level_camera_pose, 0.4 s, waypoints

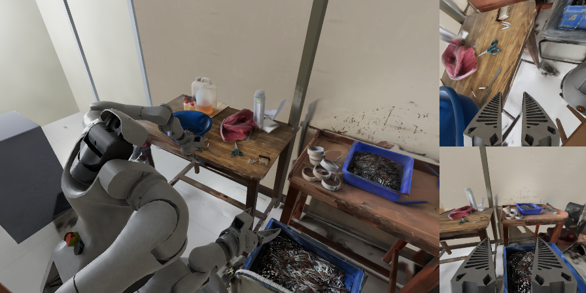R 167 708 519, 65 34 68, 72 0 -69, 119. L -117 793 1018, 33 85 41, -13 46 -88, 57. Camera 850, 0 58 82, 100 0 0
R542677380565534568572500431119 L471698504533585541487546412057

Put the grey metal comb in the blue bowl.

L476695515516588544457547423058
